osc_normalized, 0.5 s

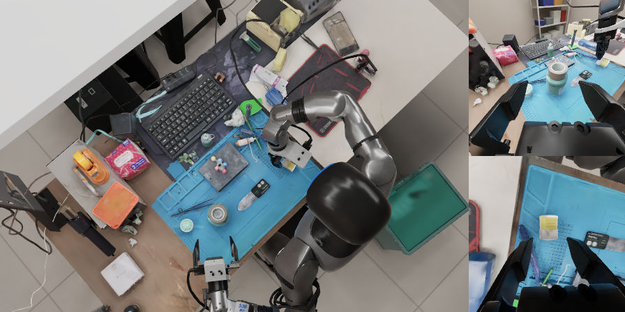R 195 -73 50, -34 -8 -94, -23 97 0, 53. L 154 239 128, 76 -57 -32, -60 -80 -1, 81. Camera 122 203 1201, 15 -15 -98, -68 -73 0

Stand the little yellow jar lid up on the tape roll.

[-0.023, -0.008, -0.067, 0.000, 0.000, 0.000, -0.30, 0.000, 0.000, 0.000, 0.000, 0.000, 0.000, -1.00]
